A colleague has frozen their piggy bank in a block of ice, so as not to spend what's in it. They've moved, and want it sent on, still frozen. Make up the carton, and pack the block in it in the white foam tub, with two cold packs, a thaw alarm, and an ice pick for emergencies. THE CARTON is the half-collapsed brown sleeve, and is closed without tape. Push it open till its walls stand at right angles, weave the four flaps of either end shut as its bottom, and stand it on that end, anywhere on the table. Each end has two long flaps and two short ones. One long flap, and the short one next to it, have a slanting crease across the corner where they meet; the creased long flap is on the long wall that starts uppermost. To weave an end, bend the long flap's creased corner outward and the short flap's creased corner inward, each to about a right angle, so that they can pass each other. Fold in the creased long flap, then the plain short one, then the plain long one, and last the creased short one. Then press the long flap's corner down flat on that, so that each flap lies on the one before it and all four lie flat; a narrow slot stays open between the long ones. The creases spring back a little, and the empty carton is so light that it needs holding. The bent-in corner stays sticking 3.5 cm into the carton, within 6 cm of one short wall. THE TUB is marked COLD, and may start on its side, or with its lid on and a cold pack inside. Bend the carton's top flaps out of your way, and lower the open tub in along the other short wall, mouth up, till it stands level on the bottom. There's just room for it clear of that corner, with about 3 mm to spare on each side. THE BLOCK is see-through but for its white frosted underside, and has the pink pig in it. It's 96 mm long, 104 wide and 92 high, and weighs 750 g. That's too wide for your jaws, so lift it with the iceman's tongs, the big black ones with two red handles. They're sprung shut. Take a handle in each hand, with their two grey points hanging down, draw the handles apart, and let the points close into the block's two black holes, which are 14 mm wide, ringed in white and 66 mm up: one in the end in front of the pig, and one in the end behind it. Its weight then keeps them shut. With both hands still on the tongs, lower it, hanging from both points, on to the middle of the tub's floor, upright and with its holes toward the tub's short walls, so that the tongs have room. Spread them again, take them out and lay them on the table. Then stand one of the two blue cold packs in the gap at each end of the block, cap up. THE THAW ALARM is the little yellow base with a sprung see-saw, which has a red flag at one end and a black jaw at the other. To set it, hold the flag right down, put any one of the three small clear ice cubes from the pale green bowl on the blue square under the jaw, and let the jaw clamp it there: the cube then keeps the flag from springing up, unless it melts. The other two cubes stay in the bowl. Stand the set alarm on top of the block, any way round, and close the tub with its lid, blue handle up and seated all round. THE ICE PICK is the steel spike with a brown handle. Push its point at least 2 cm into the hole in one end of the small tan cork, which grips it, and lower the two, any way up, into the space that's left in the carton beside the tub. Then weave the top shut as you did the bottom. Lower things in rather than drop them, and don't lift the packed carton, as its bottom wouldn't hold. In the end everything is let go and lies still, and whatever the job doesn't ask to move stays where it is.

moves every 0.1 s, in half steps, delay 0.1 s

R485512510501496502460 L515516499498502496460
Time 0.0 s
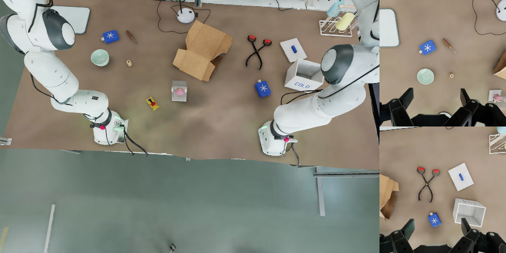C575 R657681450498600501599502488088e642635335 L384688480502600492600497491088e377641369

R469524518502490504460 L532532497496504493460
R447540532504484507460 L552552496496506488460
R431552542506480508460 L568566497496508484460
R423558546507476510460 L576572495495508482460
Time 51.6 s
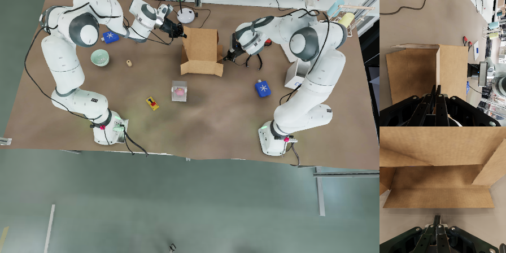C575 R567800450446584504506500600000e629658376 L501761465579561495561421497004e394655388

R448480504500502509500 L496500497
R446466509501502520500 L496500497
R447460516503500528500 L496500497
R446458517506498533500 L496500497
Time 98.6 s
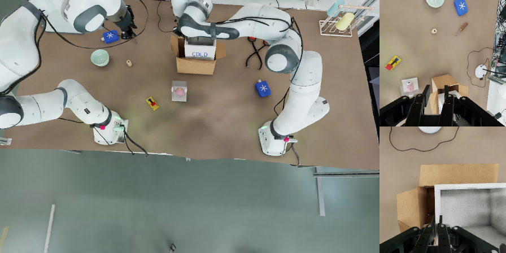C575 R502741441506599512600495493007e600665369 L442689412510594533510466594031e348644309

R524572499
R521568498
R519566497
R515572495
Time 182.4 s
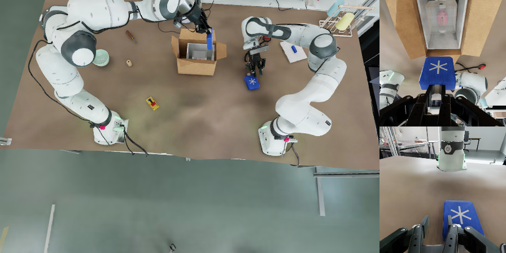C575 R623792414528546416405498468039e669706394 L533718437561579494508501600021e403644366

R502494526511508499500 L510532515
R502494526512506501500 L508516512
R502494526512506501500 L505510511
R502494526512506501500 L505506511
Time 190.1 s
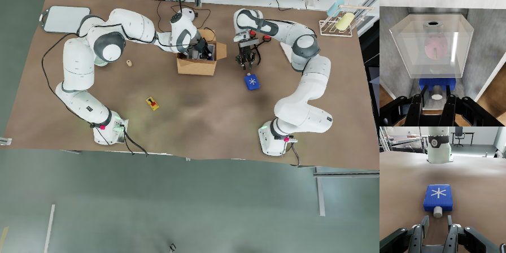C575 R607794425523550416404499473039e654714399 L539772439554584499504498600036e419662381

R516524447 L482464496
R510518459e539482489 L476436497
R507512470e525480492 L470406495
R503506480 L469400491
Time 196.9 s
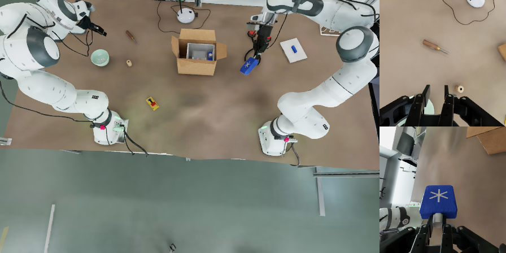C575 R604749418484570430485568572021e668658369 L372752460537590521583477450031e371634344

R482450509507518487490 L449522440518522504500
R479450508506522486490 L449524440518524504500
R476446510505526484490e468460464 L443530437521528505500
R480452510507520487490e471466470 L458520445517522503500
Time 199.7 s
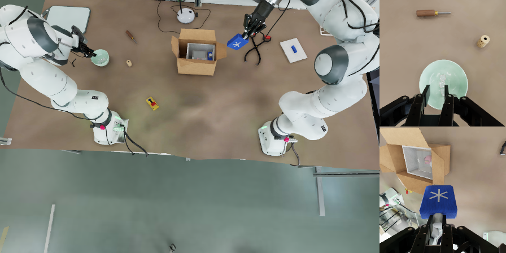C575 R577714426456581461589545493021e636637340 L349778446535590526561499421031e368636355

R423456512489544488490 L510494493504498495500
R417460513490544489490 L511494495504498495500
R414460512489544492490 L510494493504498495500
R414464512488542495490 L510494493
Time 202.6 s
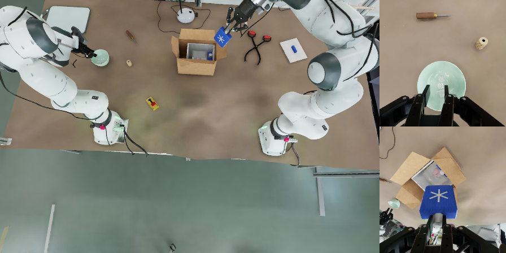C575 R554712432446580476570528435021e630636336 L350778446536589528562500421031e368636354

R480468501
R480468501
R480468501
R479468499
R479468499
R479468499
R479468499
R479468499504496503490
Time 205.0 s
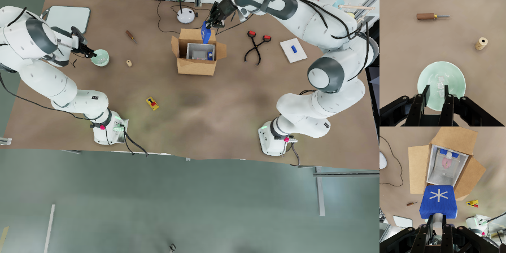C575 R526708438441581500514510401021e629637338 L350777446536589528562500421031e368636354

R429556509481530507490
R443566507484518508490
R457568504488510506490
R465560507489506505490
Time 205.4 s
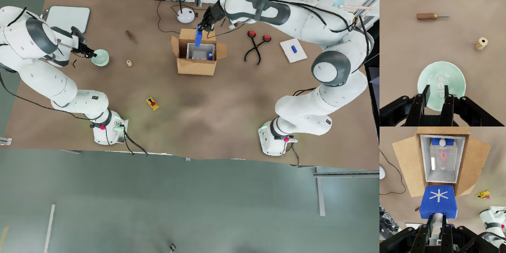C575 R519716439440580504497503400021e631638344 L350777446536589528562500421031e368636354

R469548505493504504490
R474532502
R476526501
R478524500499498503490
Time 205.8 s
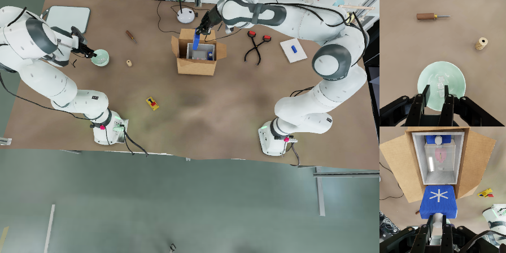C575 R517721439439579503494500400021e632640350 L350777446536589528562500421031e368636354

R478524500
R478526500499498503490
R478528500
R478528500498498501490
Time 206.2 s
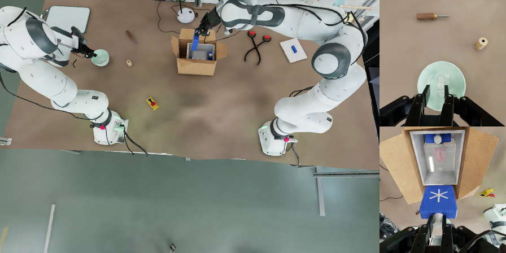C575 R516724440439579504493500400021e632641351 L350777445536589528562500421031e368636354

R479524499
R479518497
R481512498
R483510497
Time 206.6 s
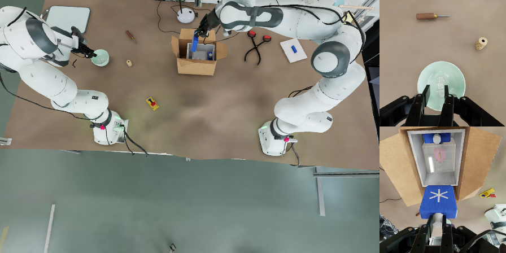C575 R515726440439579504492499400021e632642353 L350777445536589528561500421031e368636354

R484508499
R484508499
R484508499
R484508499
R484508499
R484506499
R486502498
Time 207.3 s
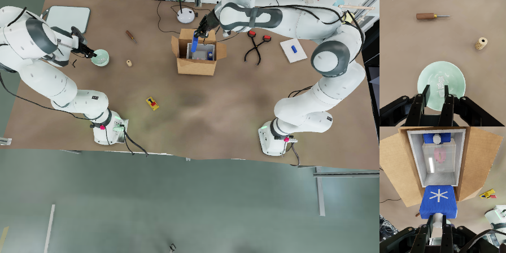C575 R514727439440580504493499400021e633642354 L350777445536589528562500421031e367636354

R489498501
R494494501
R496490500
R496490500
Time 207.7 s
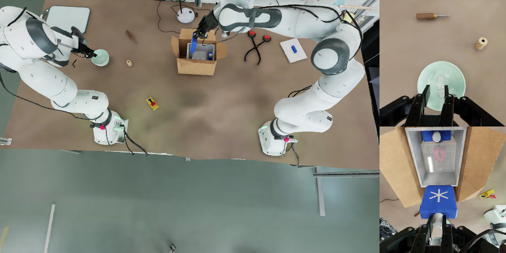C575 R514728440439579503493499400021e633643356 L350777445536589528562500421031e367636354

R497490499
R497490499
R497490499
R497490499
R497490499
R497492499
R499494498
hold
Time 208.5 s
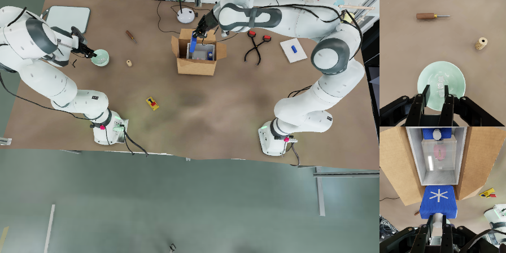C575 R513727440439579503494499400021e633643356 L350777445536589528562500421031e367636354

hold
R504500498
R504500498
R508514498
R512528496499498503490
R512550496
R510568497
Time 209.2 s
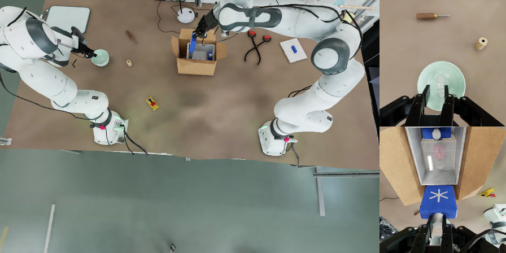C575 R513728439438579503493498400021e634644357 L350777445536589528562500421031e367636354

R499574498
R489574501
R477564503504496500490
R468554503504496500490
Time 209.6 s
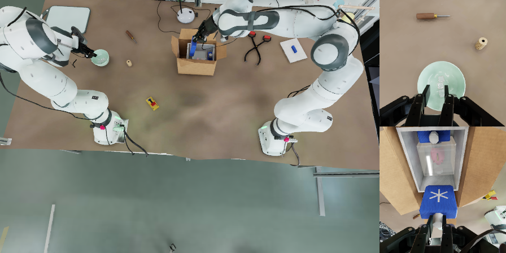C575 R512738439438578502493497400021e634646362 L350777445536589528562500421031e367636354

R474546502
R482540505
R491536509
R494536510
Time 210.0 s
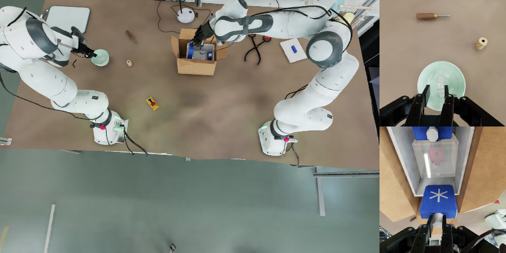C575 R509744439438578501495498400021e632649366 L350777445536589528562500421031e367636354

R495538507504500498490
R495540507
R494550505504500494490
R494558505502500490490
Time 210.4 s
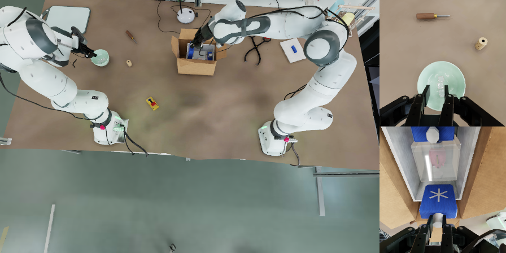C575 R509749439439579501495498400021e631651369 L350777445536589528562500421031e367636354

R492568506501500488490
R491572509502502486490
R496572509501502488490
R497568508502502490490
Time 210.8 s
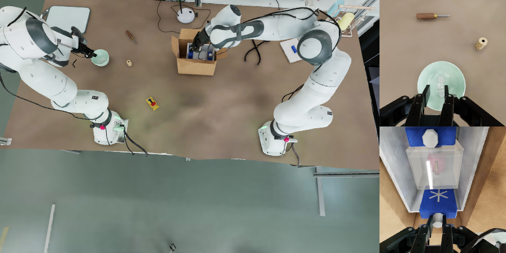C575 R508759438444583501495498400021e627654371 L350777445536589528562500421031e367636354

R500558509501500493490
R504540512
R505530513
R505524515
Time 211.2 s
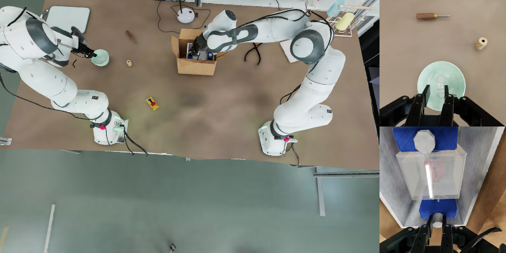C575 R507767438446584500496497400021e624657374 L350777445536589528562500421031e367636354

R506522512
R505520511
R505520511
R505520511
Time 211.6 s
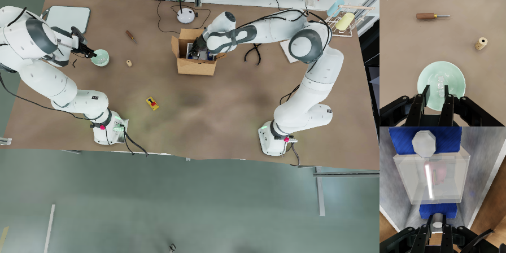C575 R507770438446584500495496400021e623659375 L350777445536589528562500421031e367636354

R505522511
R505518511
R505512511
R507512510
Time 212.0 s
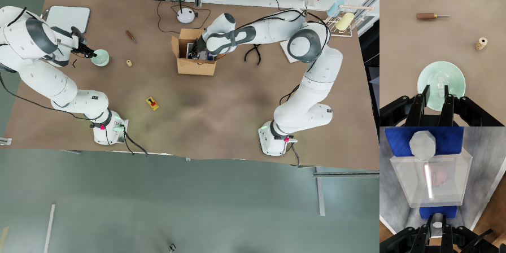C575 R507771438446584500495497400021e623660376 L350777445536589528562500421031e368636354

R507512510
R507512510
R507512510
R507512510
R507512510
R507512510
R507512510505502497515 L510522502500494500500
R507512510505502497515 L518544504500488500500
R509512509505502497515 L527564509500486500500
R509510509504500498508 L530582511500490504500
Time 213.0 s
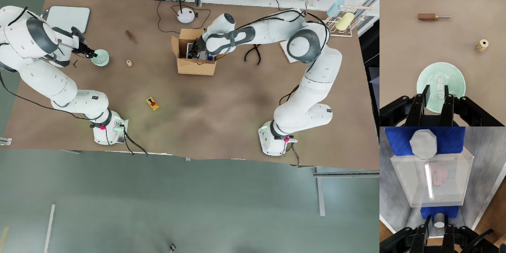C575 R507771439446584501495498400036e623660376 L352779446537588530565498424031e368637357

R515488503 L528588515498496505500
R523466502 L523584520499500507500
R528438502 L514570522501500506500
R533410499 L507558523501500506500
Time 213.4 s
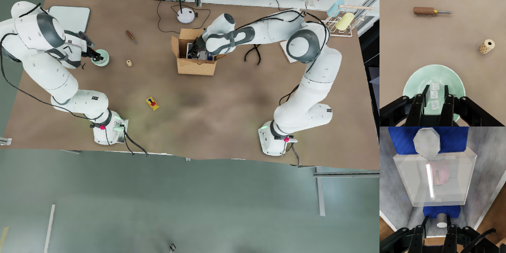C575 R506770440445583502494499400036e623659375 L357790447537588529567497425031e370640366

R538404494 L503546519501500506500
R537394488 L501534515504500507500
R534392483 L500528513504500507500
R529390478 L501526511504500507500
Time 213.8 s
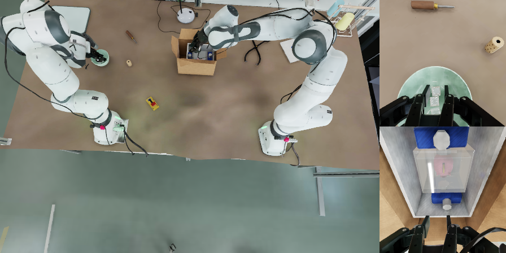C575 R508757442445583503495500400036e626654371 L358795450536588529567497425031e371643373

R527412477 L501522506503500505500
R517416467500496496500 L500518504503500505500
R505418457505488493500 L497514504503500505500
R504436460504490494500 L497512504503500505500
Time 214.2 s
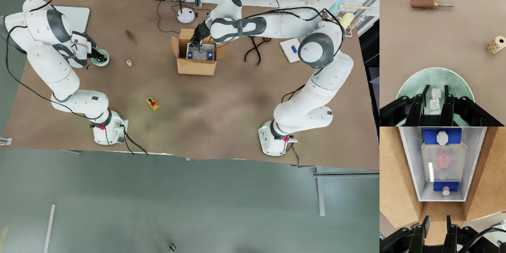C575 R508744441446584503497502400036e626649365 L358796450536589529567497425031e372643375

R490450445512480492500 L499510503503500505500
R480464434519470488500 L498510501503500505500
R466480421524460486500 L498512501503500505469
R461490414529454483500 L498512501503500505469
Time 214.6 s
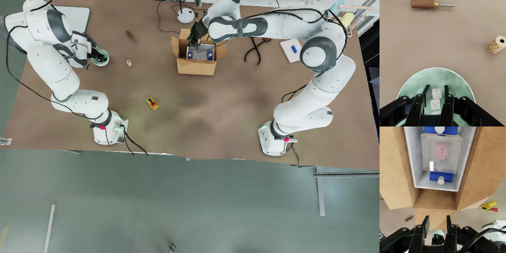C575 R502738434447585503509509401036e625647360 L358796450536589529567497425030e372643375

R458496414531452482510 L498512501503500505470
R460496417533450481510 L498512501503500505483
R463496422533450481510 L496490500503500505483
R463494427533450481500 L494468496503500505483
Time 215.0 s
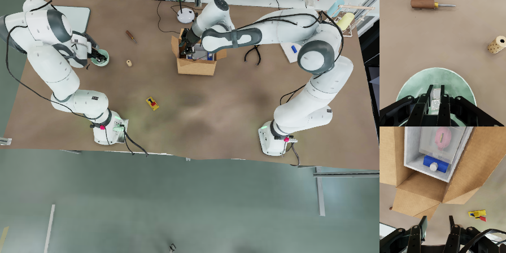C575 R492738420452588504533522408046e621647358 L358796450536588529566498425018e371643374

R466494434529454483500 L489438492
R468494442527456482500 L489410488
R478496457523464484500e472494472 L492400484
R475498455523460484500e470498477 L510394484503502501490
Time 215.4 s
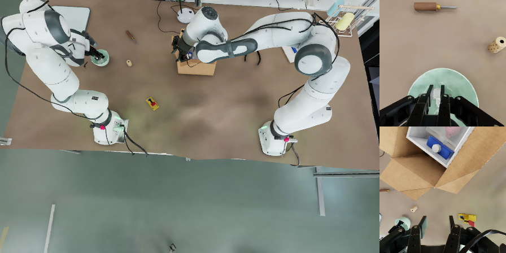C575 R484738410456590506552531420046e616647356 L355789452534590529566499425018e371641369

R467498449525456483500 L528396484503508501490
R462496443527454482500 L556418500501520502490
R458496440524454481500 L576438517499528503490
R466500455519462484500 L572462517498526501490
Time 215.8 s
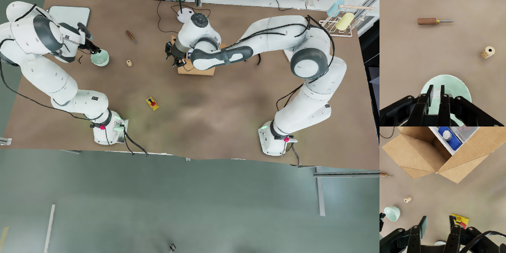C575 R478737401461592509569536437046e612647354 L359777454535590527559501419018e370637359

R467502461517462485500 L574476530497530504490
R466504464515462486500 L574482539496532505490
R468506467513464486500 L567486542496532505490
R462508461515462486500 L572492544496534506490
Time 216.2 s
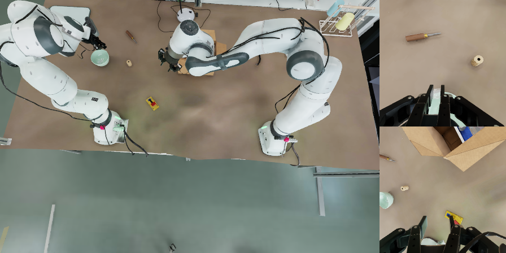C575 R472737393464593511580536452046e607649354 L370772458537591520545502411017e372637358

R460510457517458485500 L577498541495538507490
R466510464515464486500 L566502532495532507490
R466518464514462484500 L573504515494534505490
R467524465516460483500 L577504497496536505490
